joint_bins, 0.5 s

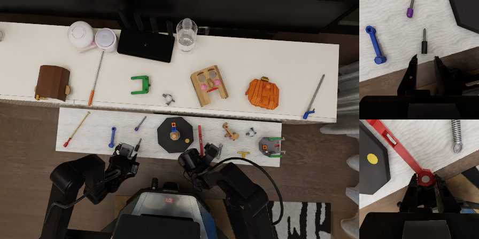R joints 41 126 -51 -12 -29 68, 268 -135 -73, 24 -12 -96, -51 -86 -2, 27. L joints -33 127 -18 -74 19 -5, 271 159 -60, 47 -15 -87, -29 -96 1, 30. Camera 384 -34 870, 5 1 -100, 8 -100 -1

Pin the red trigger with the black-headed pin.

128 128 128 128 128 128 0 128 131 128 127 127 128 78
